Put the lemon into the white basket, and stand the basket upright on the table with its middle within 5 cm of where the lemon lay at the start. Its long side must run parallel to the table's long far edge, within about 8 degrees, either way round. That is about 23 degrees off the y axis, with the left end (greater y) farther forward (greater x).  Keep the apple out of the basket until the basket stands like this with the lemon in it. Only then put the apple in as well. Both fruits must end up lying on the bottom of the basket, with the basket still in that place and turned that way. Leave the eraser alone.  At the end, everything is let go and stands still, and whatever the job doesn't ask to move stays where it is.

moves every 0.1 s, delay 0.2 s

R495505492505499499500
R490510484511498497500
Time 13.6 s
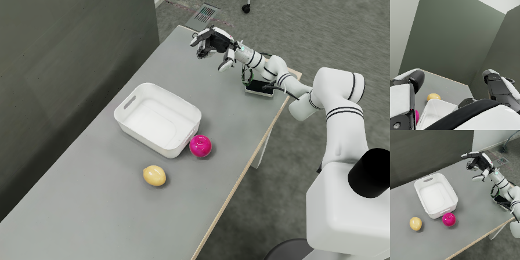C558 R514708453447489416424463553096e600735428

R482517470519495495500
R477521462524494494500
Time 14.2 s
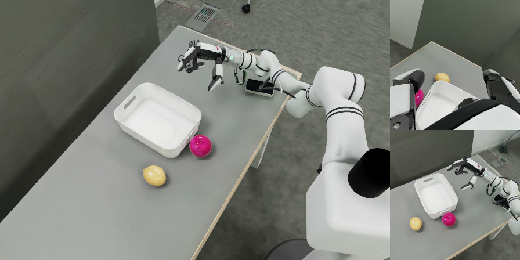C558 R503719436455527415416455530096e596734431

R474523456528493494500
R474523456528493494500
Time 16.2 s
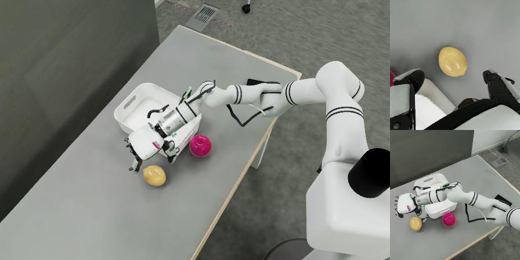C558 R470758383491600498407491464096e565725426

R498541498
R500534498
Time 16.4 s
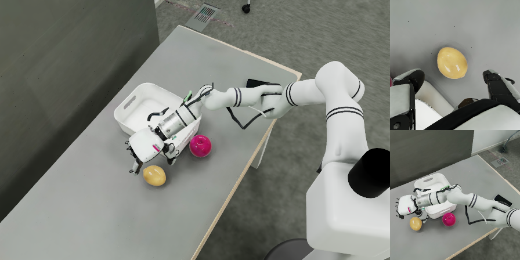C558 R469763383490600498407490463096e566726425

R501523499
R499513499
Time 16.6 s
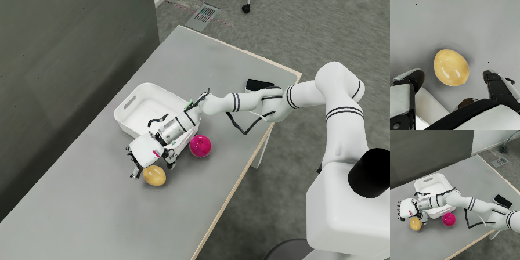C558 R469771383491600498408491463096e567728423

R500511499
R500506500499501499460
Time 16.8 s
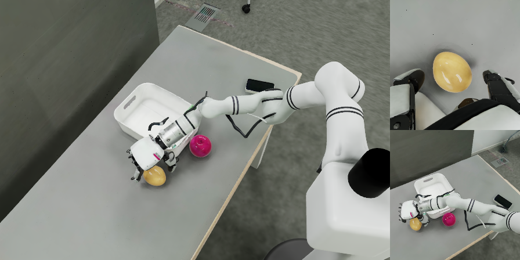C558 R469774382491600498407491463096e567728422

R500502500499501499460
R499500500500500500460
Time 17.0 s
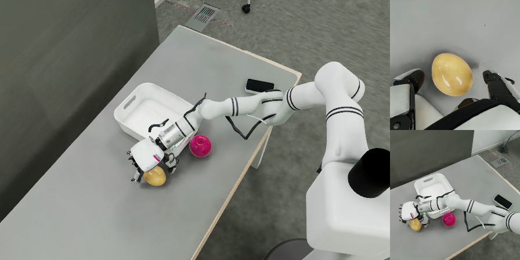C558 R469776382492600498407491464091e567729421

R499499500500500500460
R499499500500500500460
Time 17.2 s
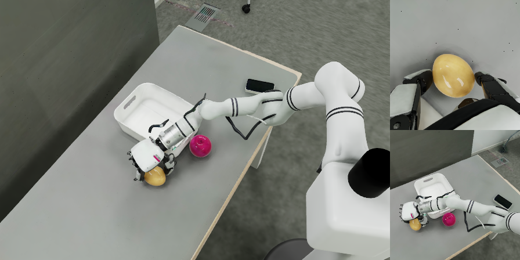C558 R469777382492600497407492464067e567729421

R500499500500500500460
R500499500500500500460
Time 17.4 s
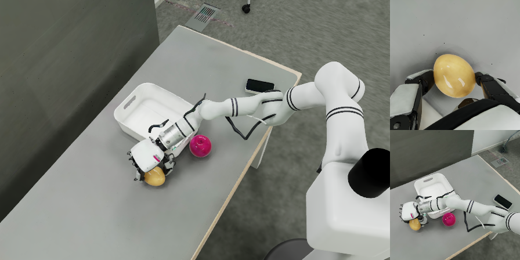C558 R469777382492600498407492464064e567729421

R500490500
R500480500
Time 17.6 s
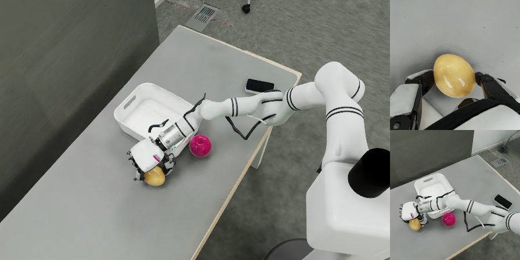C558 R469777382492600498407492464064e567729421

R498469501
R499464501
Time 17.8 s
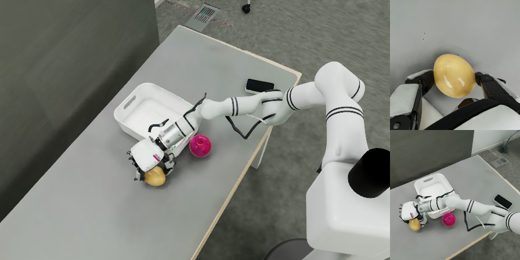C558 R469774382493600497407492465064e567728422

R499477501
R499491501
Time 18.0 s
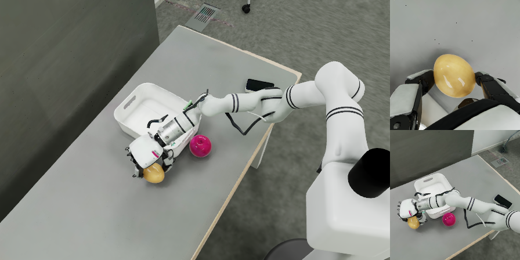C558 R469768382493600496407492465064e566727423

R502501502
hold
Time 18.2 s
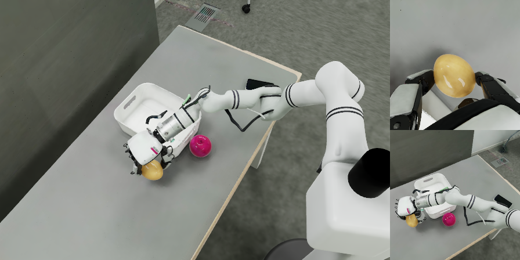C558 R469764382492600497407491464064e565726424

hold
hold
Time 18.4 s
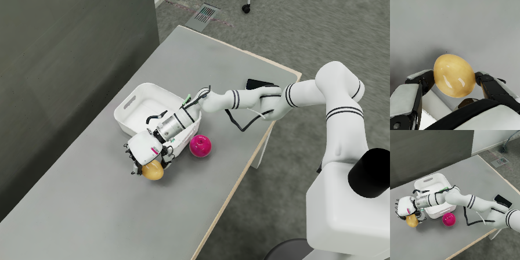C558 R469764382492600497407492464064e565726424

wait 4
R500489500
R500478501
R500459509501499502490
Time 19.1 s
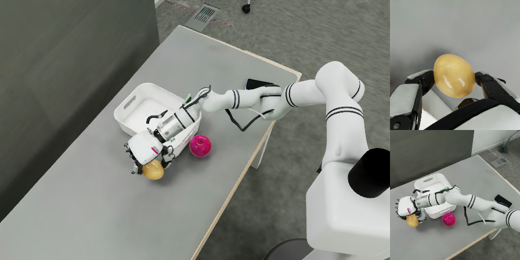C558 R469764382493600497407492464064e565726424

R502449517502498503490
R506461534504496504490
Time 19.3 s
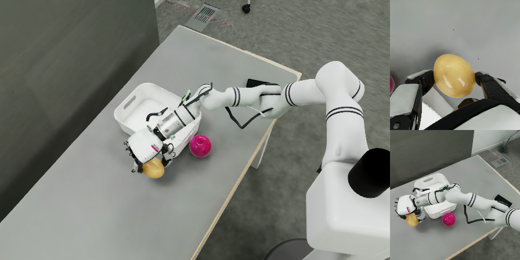C558 R470759383494600497407493464064e564724426

R511478545505494504490
R516494557506495502490
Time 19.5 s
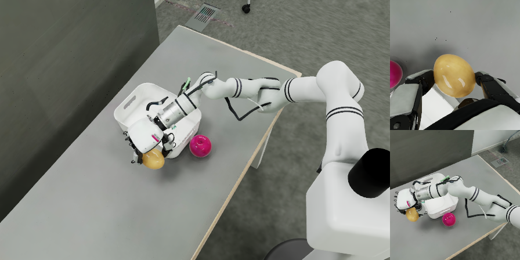C558 R471749387491600499408491462064e564721430

R517496559506494503490
R517503559506495502490
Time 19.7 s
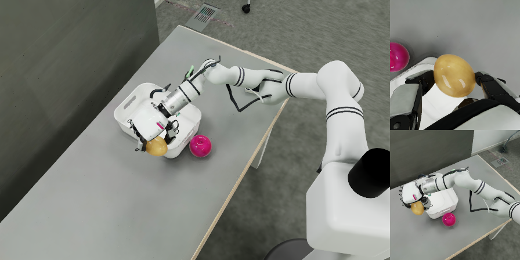C558 R474746398488599503410491457064e566719436

R517508555505495501490
R511524536502497501490
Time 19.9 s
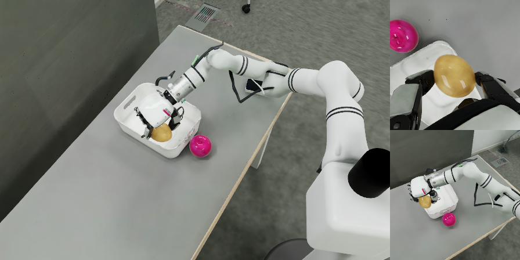C558 R477746410485599508413491452064e570716441

R506537519
R503547505
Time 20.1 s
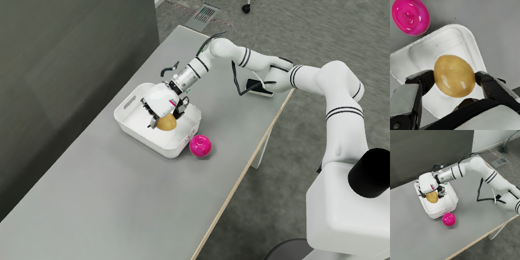C558 R479748420483598512415491449064e573716443

R499546501
R498540499
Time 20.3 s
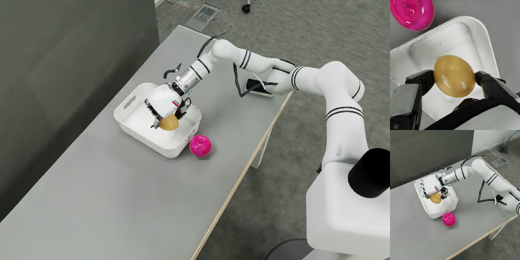C558 R481756423483598512415491448064e575718442

R499534500
R499523500
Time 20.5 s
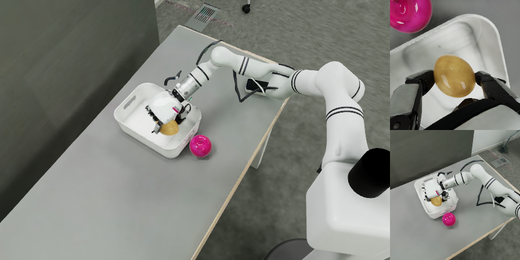C558 R480765423483598512415491448064e575720440

R499517499
R498508499500500500524
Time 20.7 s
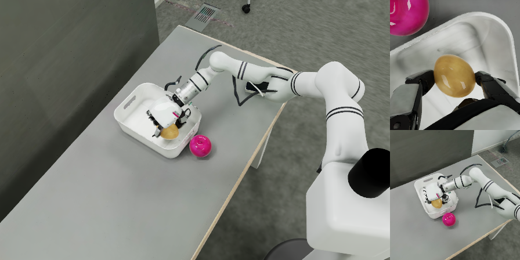C558 R480771424483598511415491448064e574722438

R499502499500500500524
R498498499500500501520
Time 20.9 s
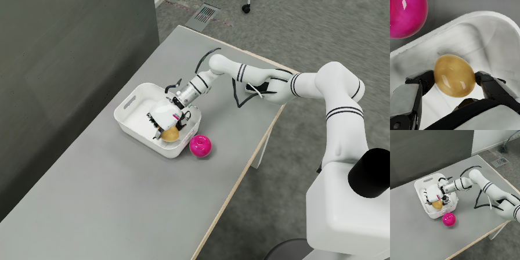C558 R480775424484598511415492449064e574723437

R498499499500500500511
R499500500500500500507
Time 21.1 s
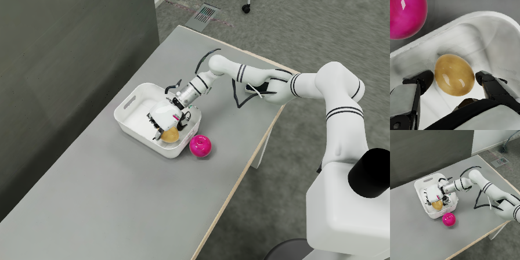C558 R480775424484598511415492448073e573723437

R499500499500500500505
R499499499500500500505
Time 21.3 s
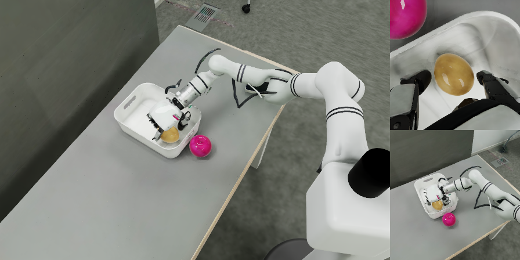C558 R480775424484598511415492449077e573723437

hold
hold
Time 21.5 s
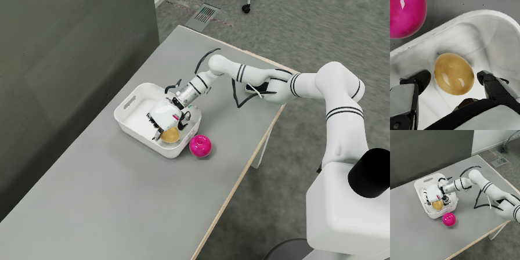C558 R480775424484598511415492449078e573722437

hold
hold
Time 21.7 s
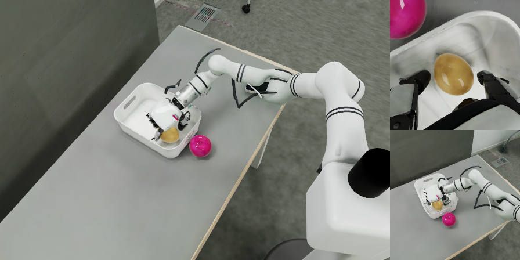C558 R480775424484598511415492449079e573722437

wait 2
R501487499
R502473498
R503453504502498502500
R506442507504496503500
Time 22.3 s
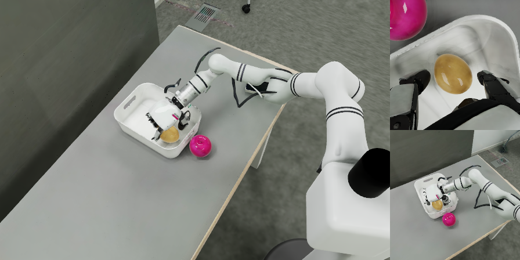C558 R480771423485598510414492449079e574722438

R515455523509490507490
R525477537514484509490
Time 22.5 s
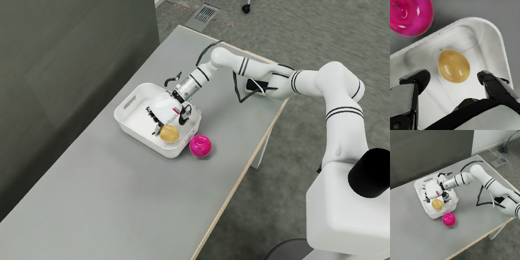C558 R481761423484598510415492448079e575719441

R535494547516483508480
R537499549516482508483
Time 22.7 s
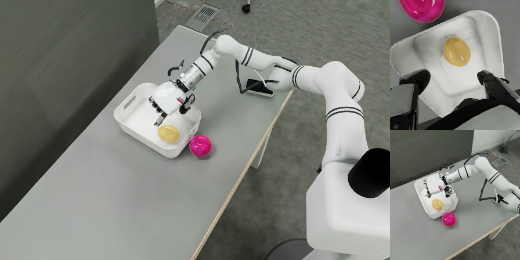C558 R484753429476596517421491440077e577716445

R530503537512487505484
R521502524507492503491
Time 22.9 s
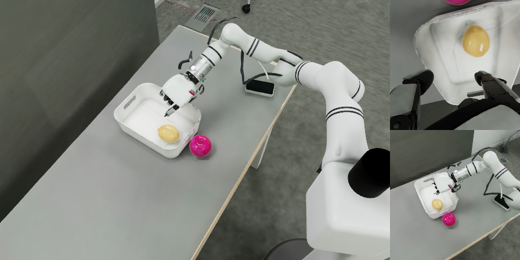C558 R491752439466591526430494429066e581713449

R510500510503496502495
R505500504
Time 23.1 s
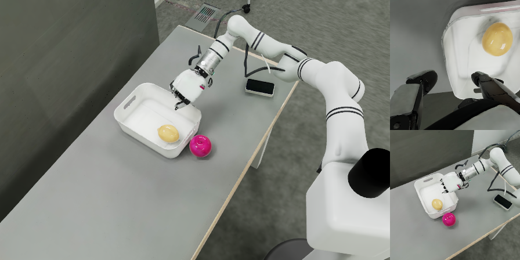C558 R496752445461587530437498423057e583711451

hold
hold
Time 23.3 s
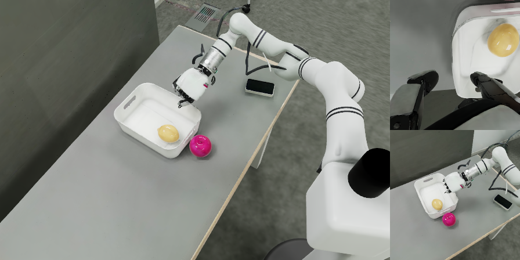C558 R497752447460586530438498421054e584711451

R502500501
R502500501
hold
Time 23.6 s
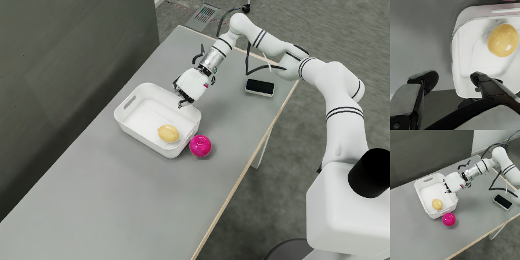C558 R498752447460586530438498421054e584711451

hold
hold
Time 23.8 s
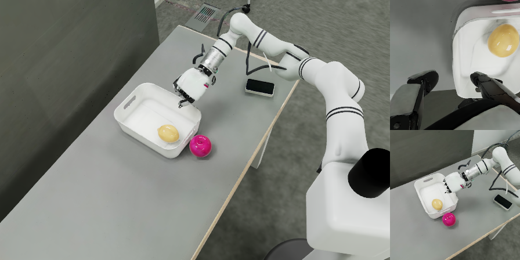C558 R498752447460586530438498422054e584711451

R499510499
R498520498
R498537496
R498548495
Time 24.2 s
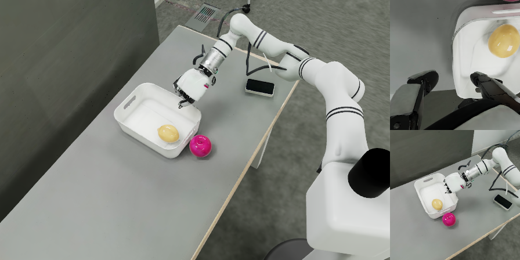C558 R498754447459586530438498421054e584712451

R499544496499500498494
R500533497499501498494
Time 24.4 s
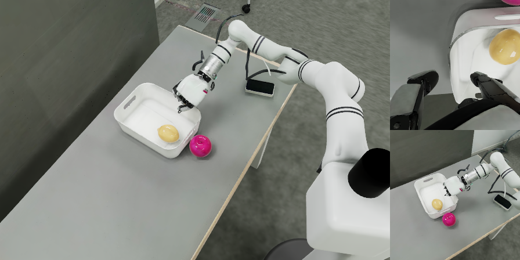C558 R497762446458586530439498421054e584714449

R498521497499501499479
R499517497500500500481
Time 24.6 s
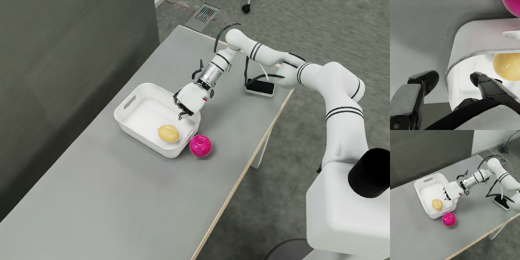C558 R497770446459586530439498421052e583716447

R500510499500500500488
R500504499
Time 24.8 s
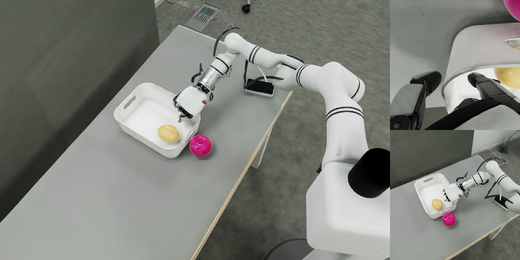C558 R496774445460586530438498421039e582717446

hold
hold
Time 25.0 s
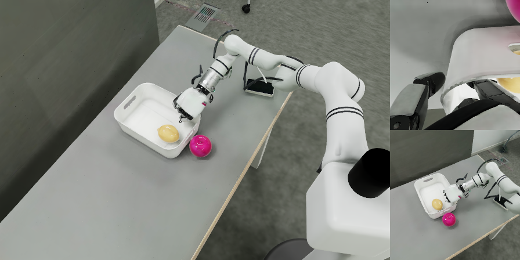C558 R497775445460586530438498421032e581717446

hold
hold
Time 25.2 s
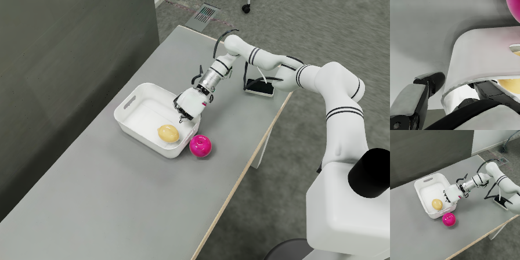C558 R497775445460587530438498421032e581718446

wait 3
R500500500500500500469
R500500500500500500469
R500500500500500500481
